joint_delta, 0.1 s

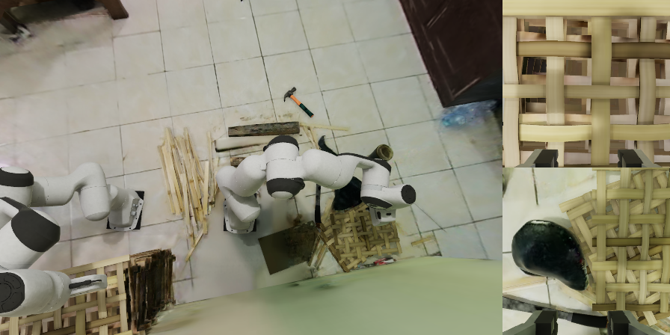R joints -57 18 -38 -111 13 117 28, -21 -885 255, 1 13 -99, -99 -11 -3, 34. L joints -71 -32 -40 -82 -36 57 85, -335 112 706, -14 11 -98, -24 96 14, 40. Camera -204 -366 1538, 26 0 -97, 2 -100 0

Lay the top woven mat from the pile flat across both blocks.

R450576504586517469433499 L500500500500500500500502
